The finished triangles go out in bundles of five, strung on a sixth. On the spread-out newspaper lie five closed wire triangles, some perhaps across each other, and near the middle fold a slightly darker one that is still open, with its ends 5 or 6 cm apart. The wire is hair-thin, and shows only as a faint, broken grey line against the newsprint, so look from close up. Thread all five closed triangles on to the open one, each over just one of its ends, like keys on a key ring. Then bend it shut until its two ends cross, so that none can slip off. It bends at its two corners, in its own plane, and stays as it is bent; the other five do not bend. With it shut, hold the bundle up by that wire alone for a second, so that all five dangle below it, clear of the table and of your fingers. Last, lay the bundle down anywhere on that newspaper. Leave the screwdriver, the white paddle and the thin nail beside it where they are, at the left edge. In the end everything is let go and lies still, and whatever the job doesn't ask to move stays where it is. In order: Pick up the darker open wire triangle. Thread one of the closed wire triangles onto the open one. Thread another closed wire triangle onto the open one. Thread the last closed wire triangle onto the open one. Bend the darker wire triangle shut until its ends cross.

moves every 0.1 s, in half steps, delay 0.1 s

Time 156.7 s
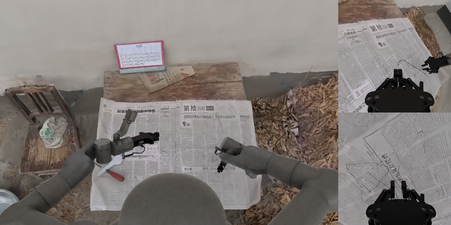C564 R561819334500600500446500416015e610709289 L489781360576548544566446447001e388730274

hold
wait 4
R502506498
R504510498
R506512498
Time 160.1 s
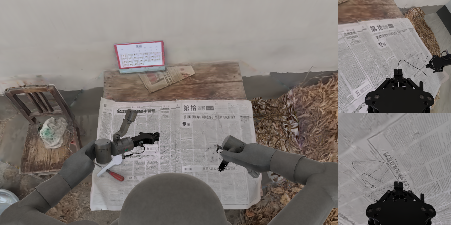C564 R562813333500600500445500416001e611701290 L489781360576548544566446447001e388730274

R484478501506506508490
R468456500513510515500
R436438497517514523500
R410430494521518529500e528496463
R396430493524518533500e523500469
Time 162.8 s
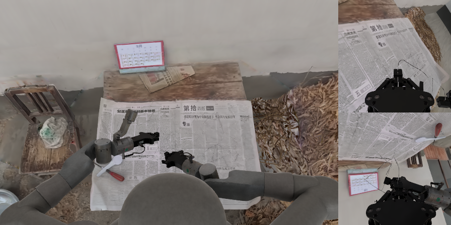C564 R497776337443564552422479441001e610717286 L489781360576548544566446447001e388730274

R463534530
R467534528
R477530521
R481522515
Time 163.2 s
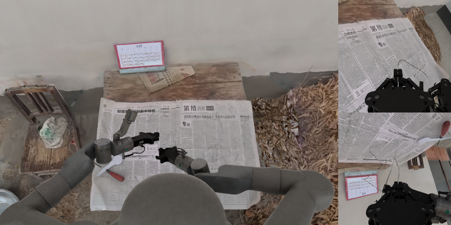C564 R490782343443564552422479441001e603720291 L489781360576548544566446447001e388730274

R488514509500498498515
R490508504500498498515
R496504500500498500511
hold
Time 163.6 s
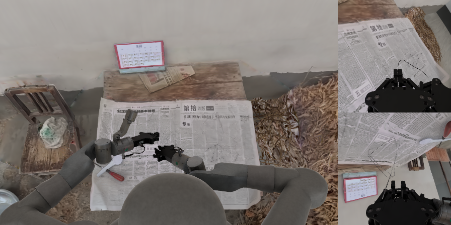C564 R488785345443564551422479440014e600722293 L489781360576548544566446447001e388730274

hold
hold
hold
hold
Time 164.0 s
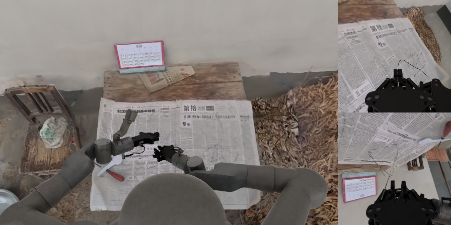C564 R488785345443564551423479440014e600722293 L489781360576548544566446447001e388730274

hold
hold
R517488483
R537474468
R568460451489502488500
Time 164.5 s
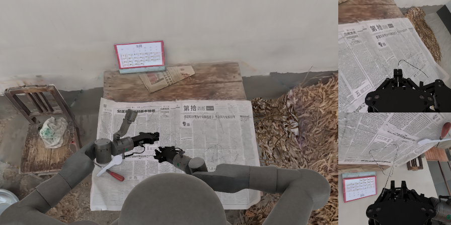C564 R490783342443564551423479440014e603720291 L489781360576548544566446447001e388730274

R589452440481502477500
R598458463473502469500
R605478485464502462500
R603506521466502460500
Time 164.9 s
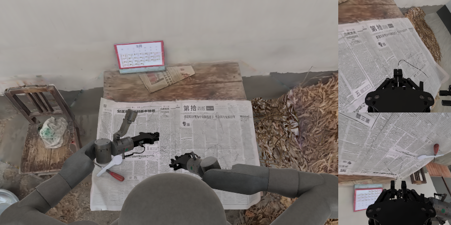C564 R509778330457583536419482444014e612711287 L489781360576548544566446447001e388730274

R598532545470504459500
R588560550470504463500e466500536
R578576550472502467500e458512538
R566594543477502473500
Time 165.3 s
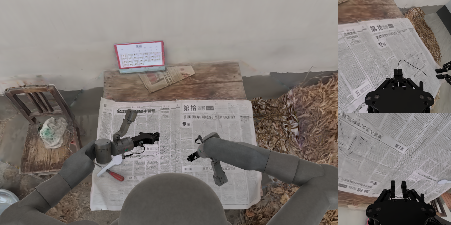C564 R529787338484598515415493449014e608706292 L489781360576548544566446447001e388730274

R560602539479502477500
R545612526483502483500
R531616519487502489500
R514596501492500494500e461524518
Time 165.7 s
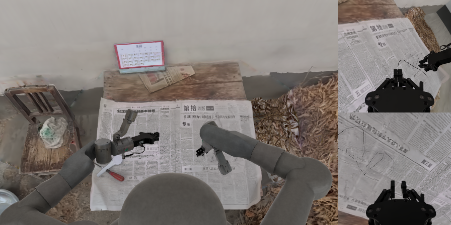C564 R541807346498600503413500450014e599712298 L489781360576548544566446447001e388730274

R504568496e473506515
R502530502
R500508500
hold
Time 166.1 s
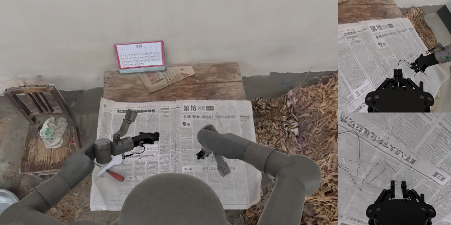C564 R542819346500600500413500450014e594715300 L489781360576548544566446447001e388730274

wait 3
R498506498
R500510496
R502512496498498500500
R502510498e492482510
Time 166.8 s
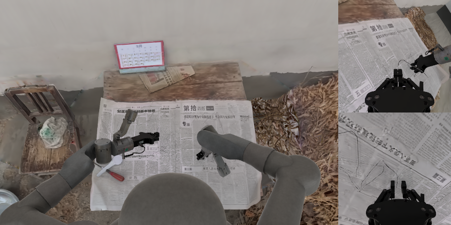C564 R542820346500600500414500450014e594715300 L489781360576548544566446447001e388730274

R502510500e491480512
R502506506
R500506504
R498508502
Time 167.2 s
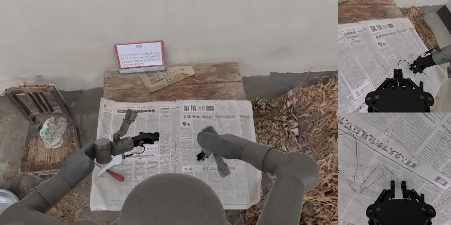C564 R543822346500600499414500449014e592713302 L489781360576548544566446447001e388730274

R500512500e492490508
R500508498e492486510
R500500500
hold
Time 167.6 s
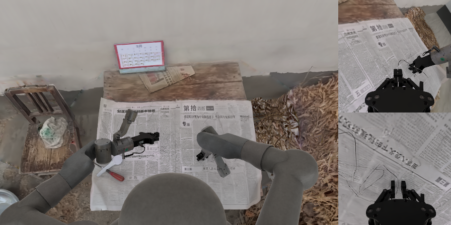C564 R543823346500600499414500449014e591712303 L489781360576548544566446447001e388730274

R500498500
hold
R500504500500500500495
R500508500502498500495
R500510500500498500494
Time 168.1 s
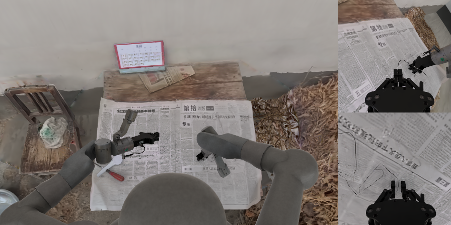C564 R543823346500600500414500449011e591712303 L489781360576548544566446447001e388730274

R498510496500500500495
R496508494500500500495
R496506492e494492506
R496458492e512464503
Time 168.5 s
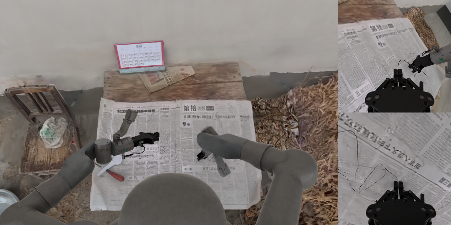C564 R543824347501600501414501449002e591711303 L489781360576548544566446447001e388730274

R496408492
R500426510502500502505
R501472512
R502496502
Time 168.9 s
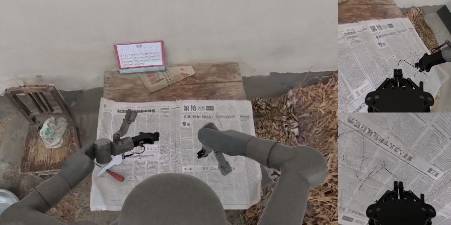C564 R542813345500600500414500449002e594704303 L489781360576548544566446447001e388730274

hold
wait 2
R490480496506496506490
R479464489513492513498
R459448474521490523499
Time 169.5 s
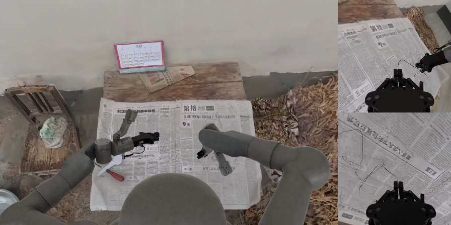C564 R541810345497600503415499447002e597703302 L489781360576548544566446447001e388730274

R444438463525488527499
R434438453527486527499
R432442455527486527499
R430446451527486527499
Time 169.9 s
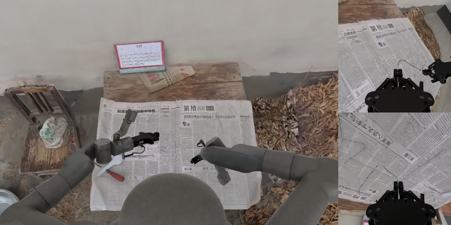C564 R529798338477595521421495439002e608701294 L489781360576548544566446447001e388730274

R428450449527488527499
R426454449527488527499
R426456449529488525499
R424464452529488523499
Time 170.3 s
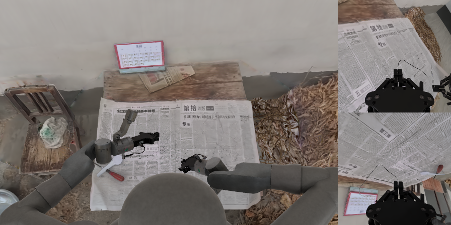C564 R513787330457582539428495430002e613703288 L489781360576548544566446447001e388730274

R420468452527488523499
R434484467521492517499e484544505
R453500480513494511499e482540505
R476504493504498506499
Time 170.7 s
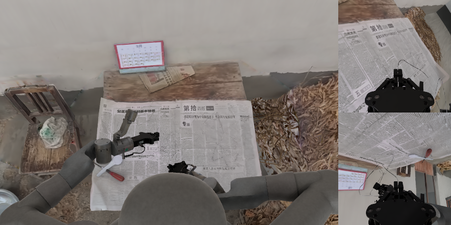C564 R499781324444566550434500425002e611709288 L489781360576548544566446447001e388730274

R492504496
hold
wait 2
R492508504
R486514509
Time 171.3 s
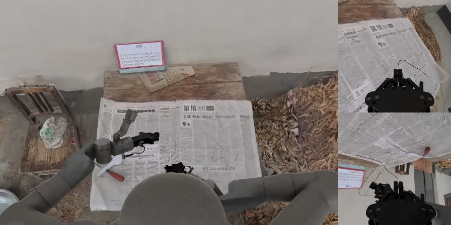C564 R497781324442565550434500425002e610712289 L489781360576548544566446447001e388730274

R469526512
R453534512
R449536514
R453532518
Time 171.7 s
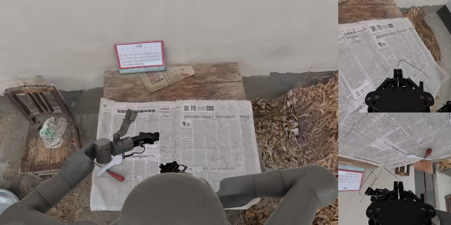C564 R491787327443565550434500425002e603716293 L489781360576548544566446447001e388730274

R467522518
R477514515
R484510511500500500514
R488506507500500500514
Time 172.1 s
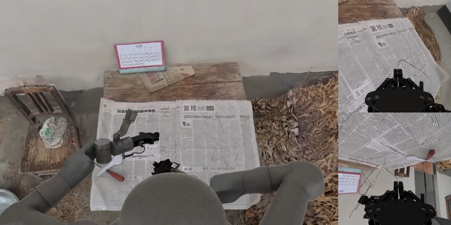C564 R485791330443565550434500425003e597719296 L489781360576548544566446447001e388730274

R494502502500500502511
hold
hold
hold
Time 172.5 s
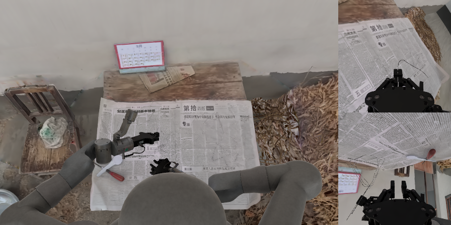C564 R483791331442564550434500425015e596720297 L489781360576548544566446447001e388730274

hold
hold
hold
hold
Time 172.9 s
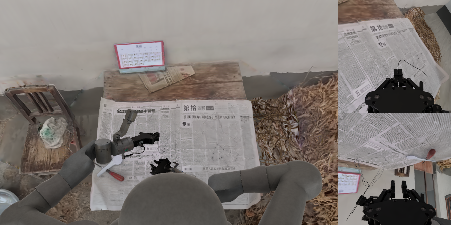C564 R483791331442564550434500425015e596720297 L489781360576548544566446447001e388730274

hold
hold
R519490485494502496500
R539480472490502492500
R569476479475510485500
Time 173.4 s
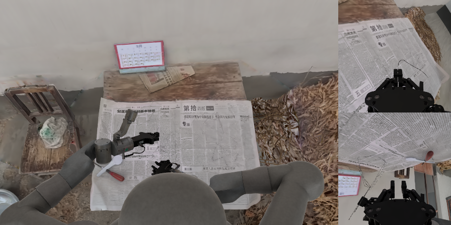C564 R486791328444567548434498425015e598718296 L489781360576548544566446447001e388730274

R595482485459518476500
R607486509463520476500
R609498523469518477500
R615512529473518477500
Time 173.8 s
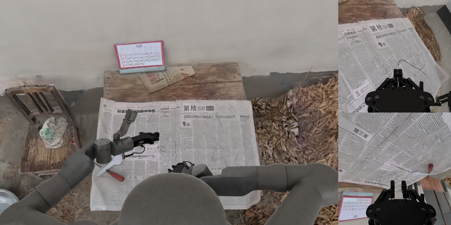C564 R506790324461586532425490435015e606710293 L489781360576548544566446447001e388730274

R616518533477516479500
R616524533479516479500e527490473
R616528531479516481500e521498475
R611534529481514483500
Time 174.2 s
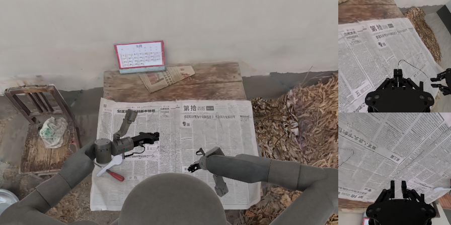C564 R530795329478596518417492445015e612705288 L489781360576548544566446447001e388730274

R611538529483514483500
R609544527483514483500
R607550525483512483500
R597562523485510483500
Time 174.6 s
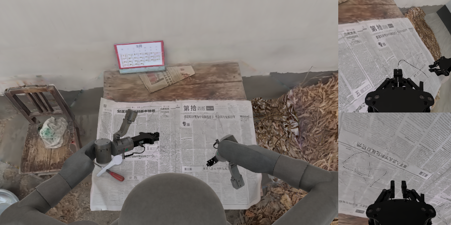C564 R553804335492599507411495455015e614705286 L489781360576548544566446447001e388730274

R585572518487510485500
R553564510494506492500
R526552503
R506530498
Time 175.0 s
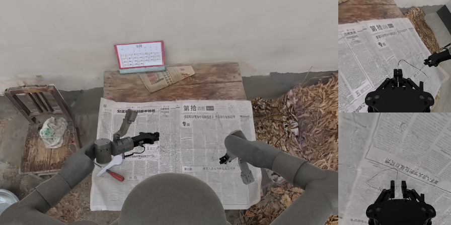C564 R568816339500600501408500460015e612708288 L489781360576548544566446447001e388730274

R500510496e492496510
R494500500e494492508
R496496504
R496498502
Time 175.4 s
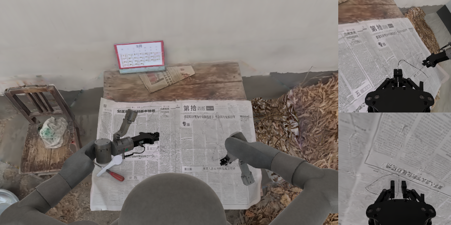C564 R568819338500600500408500460015e611708289 L489781360576548544566446447001e388730274

R496498502
R496498502
hold
hold
hold
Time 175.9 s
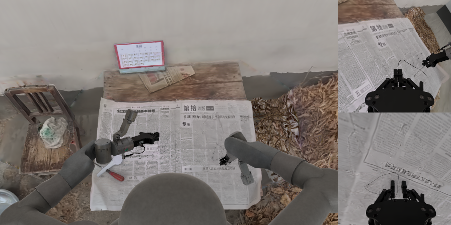C564 R568819338500600500408500460015e611708289 L489781360576548544566446447001e388730274

hold
R500506500500498500500
R500510502
R500514500498496500500
R500510498
R502512496e492492510
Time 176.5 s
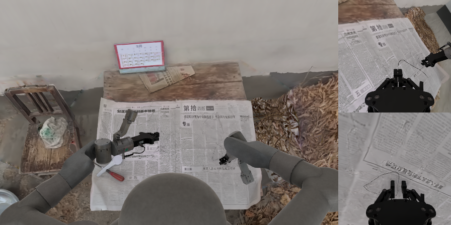C564 R568820339500600500409500458015e610709290 L489781360576548544566446447001e388730274

R502514496e493490512
R502510500
R500510500
R500512500
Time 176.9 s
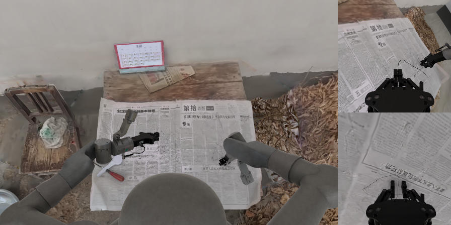C564 R568822339500600500409500458015e609708291 L489781360576548544566446447001e388730274

R502510498
R502512496
R500514496
R500500500
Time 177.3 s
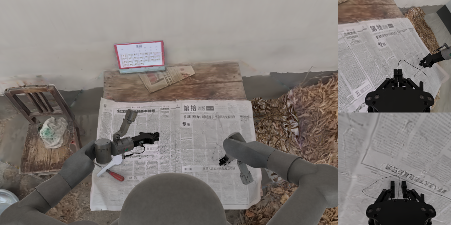C564 R568824339500600500409500458015e608708292 L489781360576548544566446447001e388730274

hold
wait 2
R500506498500500500495
R500510496500500500495
R498512494500500500494
